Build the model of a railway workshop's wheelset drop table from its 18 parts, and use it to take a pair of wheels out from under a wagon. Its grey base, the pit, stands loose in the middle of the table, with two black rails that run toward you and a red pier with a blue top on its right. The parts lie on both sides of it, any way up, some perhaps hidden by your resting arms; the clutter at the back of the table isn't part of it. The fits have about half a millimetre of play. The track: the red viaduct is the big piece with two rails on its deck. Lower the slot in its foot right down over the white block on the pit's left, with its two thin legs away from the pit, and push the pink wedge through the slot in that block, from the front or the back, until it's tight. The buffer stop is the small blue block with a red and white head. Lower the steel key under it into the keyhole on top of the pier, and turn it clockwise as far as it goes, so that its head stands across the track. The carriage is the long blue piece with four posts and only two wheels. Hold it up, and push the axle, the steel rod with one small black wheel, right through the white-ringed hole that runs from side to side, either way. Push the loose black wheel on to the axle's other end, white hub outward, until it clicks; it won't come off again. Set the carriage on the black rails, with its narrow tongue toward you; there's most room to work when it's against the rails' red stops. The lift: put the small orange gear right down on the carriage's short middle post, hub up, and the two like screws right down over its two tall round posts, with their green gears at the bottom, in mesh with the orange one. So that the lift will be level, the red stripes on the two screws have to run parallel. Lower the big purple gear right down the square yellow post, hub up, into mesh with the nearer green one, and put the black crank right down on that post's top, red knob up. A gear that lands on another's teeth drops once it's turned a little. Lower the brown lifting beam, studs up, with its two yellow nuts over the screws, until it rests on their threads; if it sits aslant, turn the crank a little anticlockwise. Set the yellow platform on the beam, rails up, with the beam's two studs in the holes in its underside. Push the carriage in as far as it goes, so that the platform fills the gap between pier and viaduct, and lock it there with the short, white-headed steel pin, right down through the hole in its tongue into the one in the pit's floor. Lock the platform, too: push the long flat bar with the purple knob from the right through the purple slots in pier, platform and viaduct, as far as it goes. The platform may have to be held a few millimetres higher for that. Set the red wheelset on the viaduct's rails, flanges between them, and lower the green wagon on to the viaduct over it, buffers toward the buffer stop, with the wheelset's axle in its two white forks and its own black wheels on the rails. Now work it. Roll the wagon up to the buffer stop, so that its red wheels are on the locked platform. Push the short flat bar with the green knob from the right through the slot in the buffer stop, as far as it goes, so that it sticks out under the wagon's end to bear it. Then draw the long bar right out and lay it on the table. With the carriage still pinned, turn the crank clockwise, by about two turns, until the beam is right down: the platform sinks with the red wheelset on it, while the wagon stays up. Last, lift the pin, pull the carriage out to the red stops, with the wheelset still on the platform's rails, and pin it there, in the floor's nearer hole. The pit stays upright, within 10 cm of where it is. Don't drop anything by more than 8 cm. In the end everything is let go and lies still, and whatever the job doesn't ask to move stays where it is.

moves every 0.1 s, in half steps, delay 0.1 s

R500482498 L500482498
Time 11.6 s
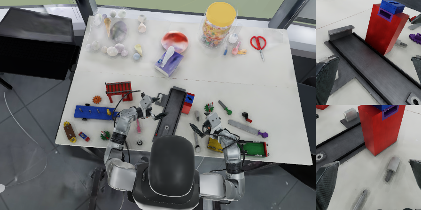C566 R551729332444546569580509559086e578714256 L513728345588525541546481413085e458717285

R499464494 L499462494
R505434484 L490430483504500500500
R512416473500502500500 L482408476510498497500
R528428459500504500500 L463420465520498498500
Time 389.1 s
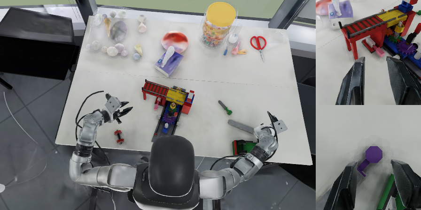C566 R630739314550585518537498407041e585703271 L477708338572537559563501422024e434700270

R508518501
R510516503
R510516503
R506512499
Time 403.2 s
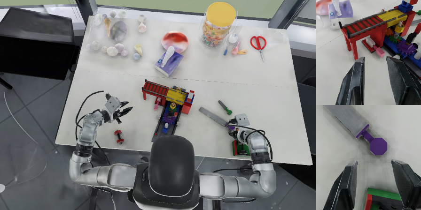C566 R594740319493590543598499519041e592687259 L477708338572537559563501422024e434700270

R515482513508504497500
R517480512508504497500
R519478512510506497500
R519478512508506497500
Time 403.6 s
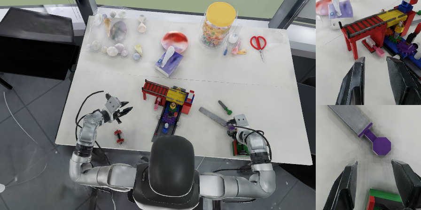C566 R593741319492590543598499520041e592688259 L477708338572537559563501422024e434700270

R517478512508506497500
R515482511508504497500
R511488505506502497500
R506494503
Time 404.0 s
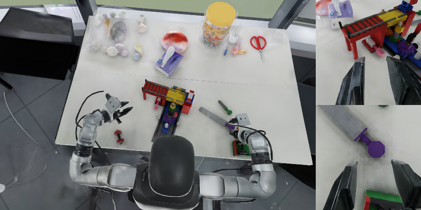C566 R595739320493589546598498518041e592688259 L477708338572537559563501422024e434700270

R502496502
hold
hold
hold
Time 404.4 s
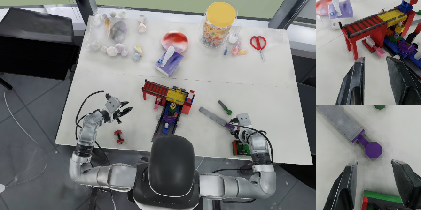C566 R596738321494588547598497517041e592688258 L477708338572537559563501422024e434700270

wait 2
R499512506
R499522512
R501522512
R501524506
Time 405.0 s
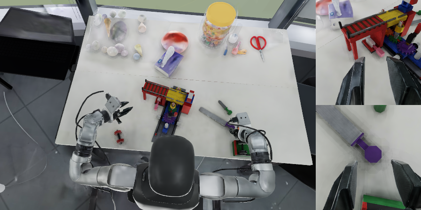C566 R596739322494588548598497518041e592689259 L477708338572537559563501422024e434700270

R499522506
R497522508
R499518508
R499514506
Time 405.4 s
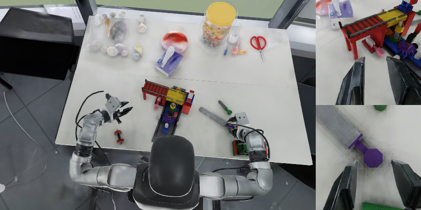C566 R596743323495588547598497517041e592691261 L477708338572537559563501422024e434700270

R499516506
R497516506
R497514506
R498508502
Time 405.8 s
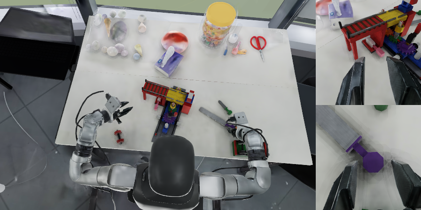C566 R596745324495588547598497517041e591692262 L477708338572537559563501422024e434700270

R496504502
R496502502
R496502500
R496504500
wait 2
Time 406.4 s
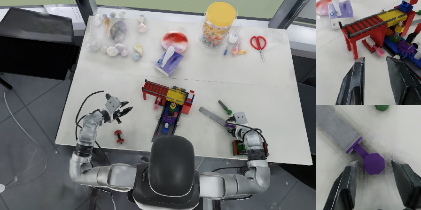C566 R595745325494588547598497517041e591693263 L477708338572537559563501422024e434700270

hold
hold
R500500500500502500469
R500500500500502500469
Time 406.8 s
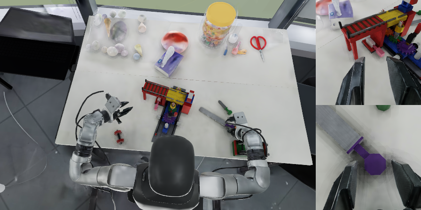C566 R595746325494588547598497518035e591693263 L477708338572537559563501422024e434700270

R500498500500500500482
R500498500500500500488
R500482500500500500488
R500466500500500500488
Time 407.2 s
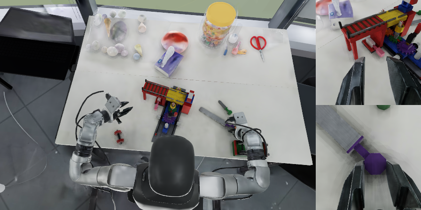C566 R595746324495588546598497517024e591692263 L477708338572537559563501422024e434700270

R498448502
R496438504
R496458502
R496480502
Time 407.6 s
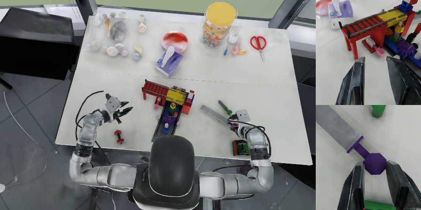C566 R596738324496589546598496517024e592689263 L477708338572537559563501422024e434700270

R496494502
R498494502
R498496502
R498496502
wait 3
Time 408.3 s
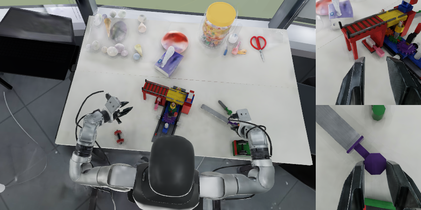C566 R596736325495588546599497517024e592688264 L477708338572537559563501422024e434700270

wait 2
R499490508495496494490 L494496505504506496500
R499482516489494491490 L489490511505510489500
R502474524478492484490 L483488516508518483500
R510478519468492477490 L483488514510524479500
R512480519461490473490 L490496505512526479500
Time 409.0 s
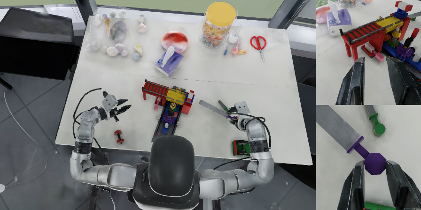C566 R594729331496590544597492523024e591684271 L475706339579529554557500418024e435701272

R514484517457490472490 L498504496512526479500
R518482518457490472490 L513514485512528479500
R520476520457488472490 L524520480512528479500
R524478516468486481490 L519516484509518487500
